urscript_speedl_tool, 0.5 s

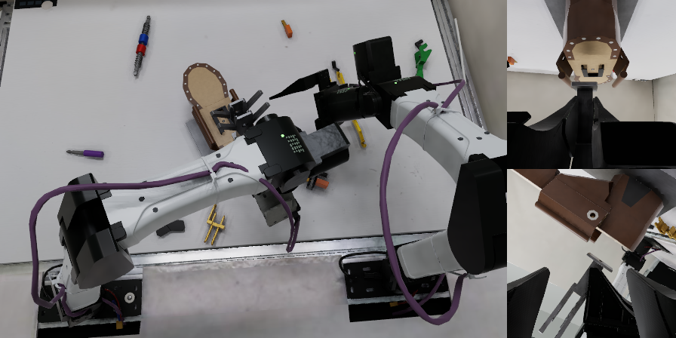R 51 656 333, -82 55 12, 25 55 -80, 86. L -24 642 279, -23 87 44, -89 -1 -45, 16. Camera 804, -1 94 33, 100 1 0

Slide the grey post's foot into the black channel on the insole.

speedl(in_tool([0.000, 0.000, 0.000, 0.00, 0.00, 0.00]), a=5) # right
rq_move(0) # right
speedl(in_tool([0.001, 0.005, 0.027, 0.01, -0.01, 0.00]), a=5) # left
rq_move(255) # left
